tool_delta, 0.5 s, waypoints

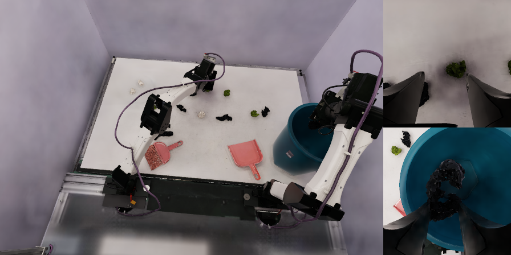R 448 612 348, 32 79 53, 84 2 -54, 37. L 79 887 727, 21 66 72, 96 0 -28, 58. Camera 947, 1 89 46, 100 -1 0

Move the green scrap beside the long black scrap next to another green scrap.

R493536544497492506498 L508511501504504497501
